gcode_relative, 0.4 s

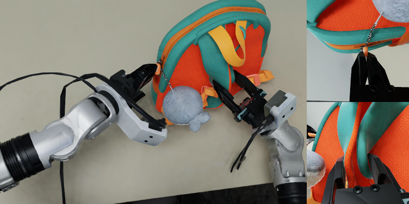R 352 -118 140, 71 67 21, 68 -73 7, 33. L 362 21 164, 68 -62 -38, -17 37 -91, 4. Camera 100 22 681, 35 0 -93, -1 -100 0

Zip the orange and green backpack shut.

T1 G91 G1 X-0.1 Y0.2 Z-0.7 A0.0 B0.0 C0.0 S0.5
T2 G91 G1 X-3.5 Y5.2 Z-30.2 A-9.0 B-3.8 C0.6 S0.0
